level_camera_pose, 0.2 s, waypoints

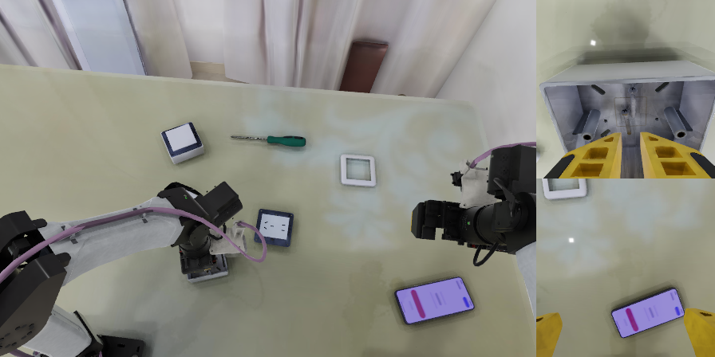R 338 600 224, 5 94 33, 99 0 -13, 92. L -127 771 213, -2 100 -1, 22 0 -98, 14. Camera 804, 2 88 47, 100 -2 0
R584650306505594533599500487092 L468693303498600499522500402014

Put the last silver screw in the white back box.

R584650306505594533599500487094 L468690303498600499522500402013
